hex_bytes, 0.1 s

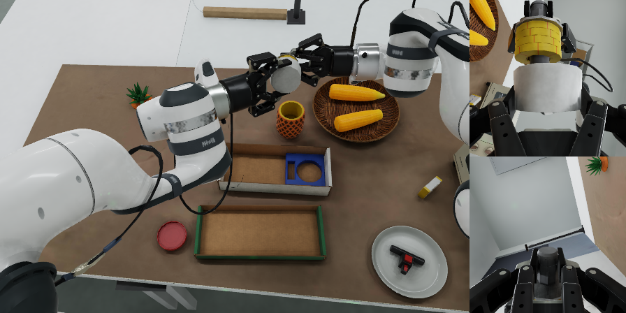R 88 635 671, -99 3 11, -1 95 -30, 25. L 84 593 575, 87 15 47, 1 -96 29, 70. Camera 949, -5 85 52, 100 6 0

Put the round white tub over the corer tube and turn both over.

7FF7D37FD80580072AFFD8027D67FB7958038B9A87
